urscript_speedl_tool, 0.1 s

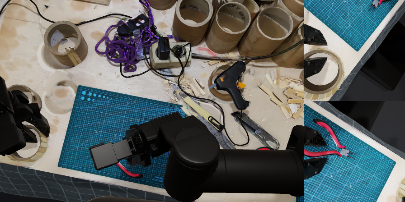R -58 828 48, -29 95 -10, -34 0 94, 25. L -286 812 87, 16 94 -30, -89 0 -46, 27. Camera 851, 0 98 21, 100 0 0

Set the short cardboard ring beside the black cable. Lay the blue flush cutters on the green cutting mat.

speedl(in_tool([-0.039, -0.002, -0.087, -0.04, 0.01, 0.14]), a=5) # right
rq_move(194) # right
speedl(in_tool([0.003, -0.003, -0.104, 0.00, 0.00, 0.00]), a=5) # left
rq_move(190) # left
